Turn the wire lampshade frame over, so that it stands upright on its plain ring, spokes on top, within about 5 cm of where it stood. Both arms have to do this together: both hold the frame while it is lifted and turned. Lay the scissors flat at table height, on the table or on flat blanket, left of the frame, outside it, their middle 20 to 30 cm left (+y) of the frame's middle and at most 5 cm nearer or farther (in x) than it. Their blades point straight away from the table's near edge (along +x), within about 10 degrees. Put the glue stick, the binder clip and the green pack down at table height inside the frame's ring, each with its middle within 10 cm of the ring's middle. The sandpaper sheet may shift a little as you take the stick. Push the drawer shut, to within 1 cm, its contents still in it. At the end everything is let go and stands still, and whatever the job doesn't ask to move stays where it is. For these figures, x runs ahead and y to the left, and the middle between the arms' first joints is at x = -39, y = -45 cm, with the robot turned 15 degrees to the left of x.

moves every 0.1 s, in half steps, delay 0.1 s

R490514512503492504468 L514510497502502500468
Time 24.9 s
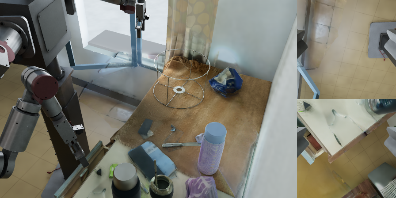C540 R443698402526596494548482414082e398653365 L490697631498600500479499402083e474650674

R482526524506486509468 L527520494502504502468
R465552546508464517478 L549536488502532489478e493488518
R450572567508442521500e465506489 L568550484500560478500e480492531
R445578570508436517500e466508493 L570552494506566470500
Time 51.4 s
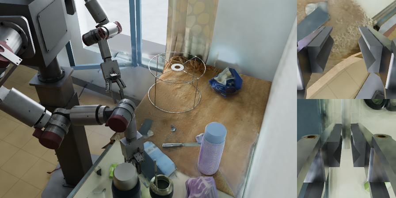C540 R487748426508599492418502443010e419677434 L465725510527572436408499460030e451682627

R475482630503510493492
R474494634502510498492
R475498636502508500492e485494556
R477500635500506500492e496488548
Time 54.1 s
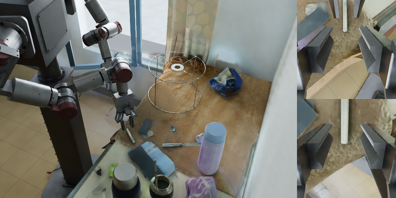C540 R474745485506600495410503456033e415672459 L465726510527572437408499460030e452682626

R444484385513492503500e469564380 L514534467
R445490370509490502500 L515538462
R444488375504492501500 L514538460
R442484375500492502500 L517538462500498500500
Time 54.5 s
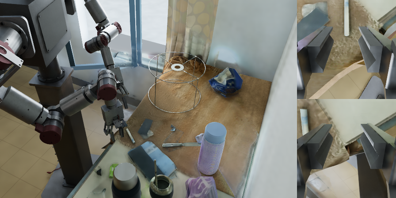C540 R463740462504600504414506450033e409684439 L469733503528572437408500460030e451681622

R442484377499492504500 L514536460
R445484383495492505500 L509524472
R448484386493492504500 L505512483e511490485
R463492420492496502500 L502506491e515490493
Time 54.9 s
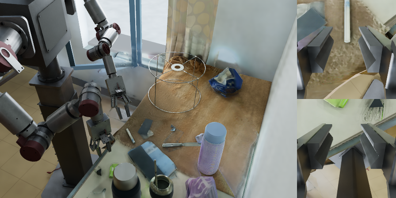C540 R451736438502600503418503443033e403687422 L471740497528572437409499459030e450680617

R477502450494498501500 L504500497
R489502478e494498471
R496500493e500496482
hold
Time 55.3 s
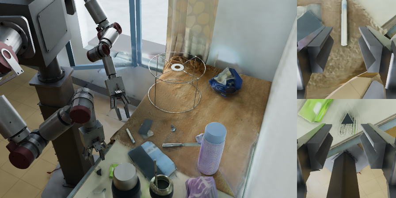C540 R446736429501600500419501442033e399687414 L471740495528572436409499459030e452679616

hold
hold
R500514500500502502509 L504506491
R500528500500502502509 L511514482
R496556501500502500505 L521532463500498500500
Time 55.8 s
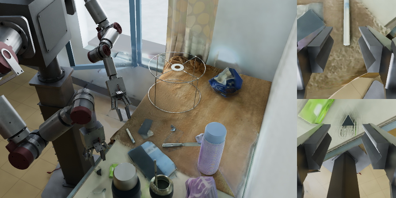C540 R447738429501600500418501442039e398687414 L472741495528572437409500459030e452679615

R494582501 L528546445498496500500
R490576502 L521542453
R492562502 L511536465e497480458
R496538501 L506524478e505482473
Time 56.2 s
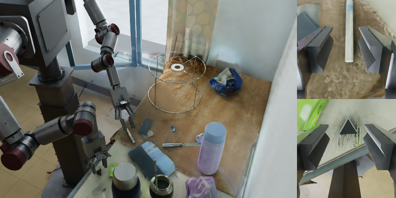C540 R447752429501600500418501443041e391690414 L477751486529572437410499457030e449676607

R498518500 L506508489
R500508500 L501502496
R498502500
hold
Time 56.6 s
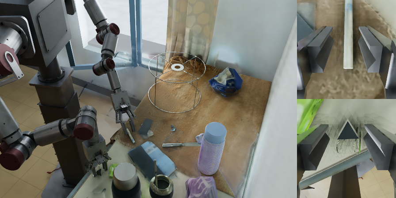C540 R447756429501600500418501443041e389690415 L478753484529572437409499458030e450675603

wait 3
L500502500
L500504500
hold
L500502500e511490496
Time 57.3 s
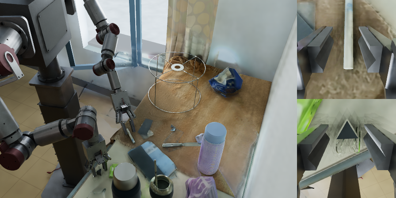C540 R447756429501600500418501443041e389690415 L478754484529572437409499458030e450674603

L500504500e513488495
L506502499
L502502500
L500504500
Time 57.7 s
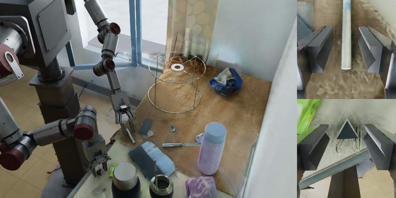C540 R447756429501600500418501443041e389690415 L477754484529572437409499458030e451673603

L500504500
L498504500
L498504500e511490496
L498504500e513488493
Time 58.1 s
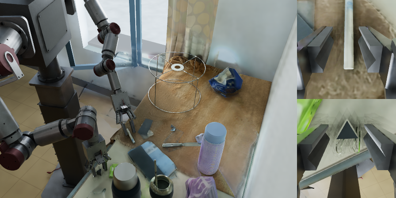C540 R447756429501600500418501443041e389690415 L478755484529572437409499458030e451673603

L500500500
L500500500
hold
hold
